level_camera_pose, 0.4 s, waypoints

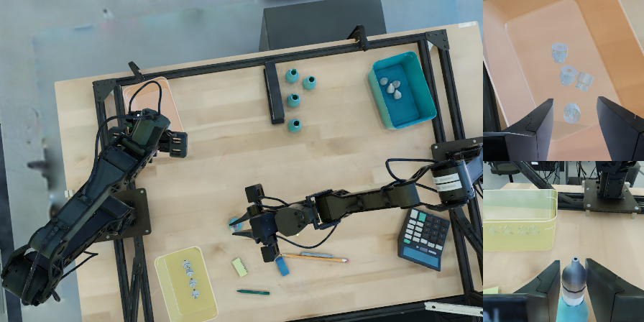R -15 922 -112, -90 37 -24, -26 0 97, 19. L -224 929 128, 3 91 42, 100 0 -8, 33. Camera 1009, 0 100 6, 100 0 0
R496730222410537476474500597019 L444732282503591542600500492033

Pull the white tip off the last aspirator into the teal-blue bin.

R496730222410537476474499597006 L446730283512585551597501476034
